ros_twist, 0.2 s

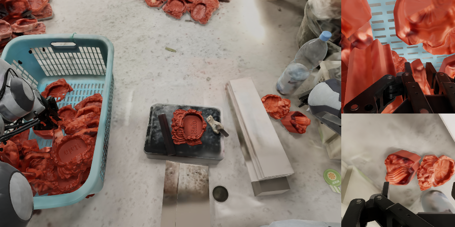R 373 -565 181, 21 -3 -98, 79 59 15, 88. L 585 345 125, -6 -14 -99, 94 -34 -1, 25. Camera 84 26 954, 47 -11 -88, -24 -97 0

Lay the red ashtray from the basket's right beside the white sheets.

right_twist: {linear: {x: 0.002, y: 0.109, z: 0.205}, angular: {x: 0.00, y: 0.00, z: 0.00}}
right_gripper: {position: 0.088}
left_twist: {linear: {x: 0.043, y: 0.013, z: 0.086}, angular: {x: 0.00, y: 0.00, z: 0.00}}
left_gripper: {position: 0.000}
